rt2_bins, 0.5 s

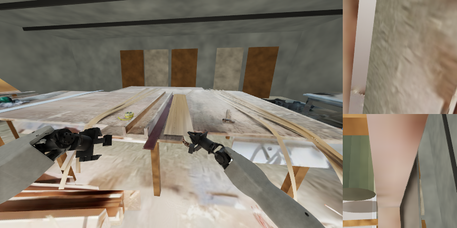R 734 -50 3, 74 66 13, -11 -8 99, 6. L 609 399 12, 76 -6 -64, -64 -12 -75, 89. Base. Camera 143 61 341, 94 -1 -35, -1 -100 0

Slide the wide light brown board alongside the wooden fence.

0 131 132 128 120 139 129 253 128 128 128 128 128 128 2 128 128 128
